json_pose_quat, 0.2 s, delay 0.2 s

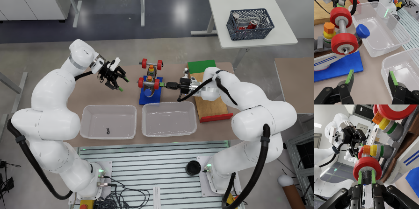R 448 -57 204, 17 98 2, 38 -5 -92, 17. L 444 160 214, -40 -69 -60, -89 44 10, 68. Camera -146 5 1179, 43 -3 -90, -5 -100 1
{"right": {"position": [0.448, -0.057, 0.204], "rotation": [0.685, -0.697, -0.076, -0.198], "gripper": 0.017}, "left": {"position": [0.444, 0.160, 0.214], "rotation": [0.399, 0.494, -0.747, 0.197], "gripper": 0.068}}

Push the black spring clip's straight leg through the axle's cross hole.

{"right": {"position": [0.449, -0.054, 0.203], "rotation": [0.686, -0.696, -0.077, -0.198], "gripper": 0.000}, "left": {"position": [0.408, 0.201, 0.195], "rotation": [0.347, 0.392, -0.837, 0.161]}}
